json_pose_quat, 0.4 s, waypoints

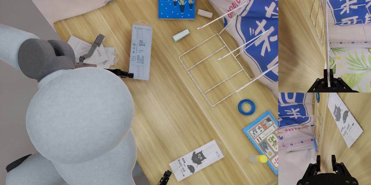R 142 -231 85, 84 47 -27, -24 -14 -96, 26. L 198 167 92, 83 -52 -19, 14 -14 98, 4. Camera 108 -74 1235, 8 14 -99, 88 -47 0
{"right": {"position": [0.142, -0.231, 0.085], "rotation": [0.520, -0.690, 0.402, -0.304], "gripper": 0.026}, "left": {"position": [0.198, 0.167, 0.092], "rotation": [0.550, 0.683, 0.358, 0.319], "gripper": 0.004}}

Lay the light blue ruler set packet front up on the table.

{"right": {"position": [0.141, -0.231, 0.084]}, "left": {"position": [0.199, 0.141, 0.088], "rotation": [0.574, 0.704, 0.319, 0.270], "gripper": 0.000}}
